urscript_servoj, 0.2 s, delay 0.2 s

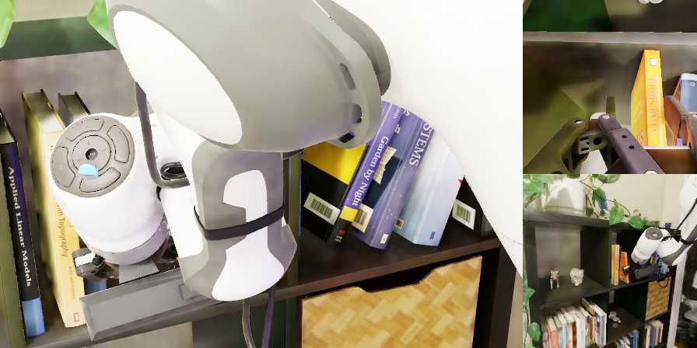R joints -98 -34 108 -131 -61 178 92, 621 120 74, 67 -32 -67, 24 95 -21, 49. Camera -198 371 532, 83 -41 -37, -44 -90 0
servoj([-1.7117, -0.5990, 1.8812, -2.2832, -1.0570, 3.1007, 1.6067])
rq_move(111)

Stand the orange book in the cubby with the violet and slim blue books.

servoj([-1.7635, -0.6236, 1.9050, -2.2239, -1.0412, 3.1467, 1.6134])
rq_move(109)
